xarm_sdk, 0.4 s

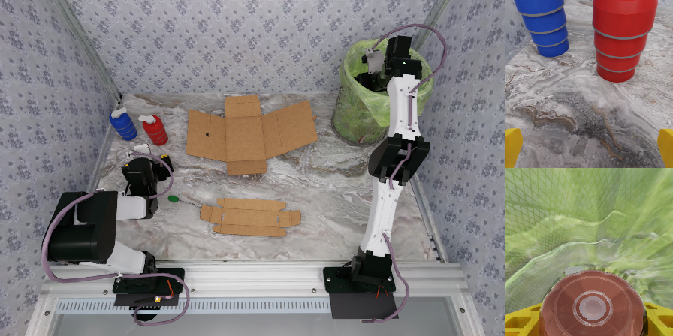R 607 -390 182, 63 6 -78, 17 -98 5, 52. L 369 357 69, 86 29 -42, 30 -95 -4, 93. Camera -112 -1 853, 50 0 -87, 0 -100 -1
right.set_servo_cartesian([607.2, -389.9, 182.4, 176.1, -38.9, 12.1])
right.set_gripper_position(475)
left.set_servo_cartesian([369.3, 357.4, 69.2, -175.2, -65.0, 13.1])
left.set_gripper_position(850)

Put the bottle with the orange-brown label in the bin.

right.set_servo_cartesian([611.7, -386.3, 172.6, 178.0, -39.1, 11.3])
right.set_gripper_position(612)
left.set_servo_cartesian([369.3, 357.4, 69.2, -175.2, -65.1, 13.1])
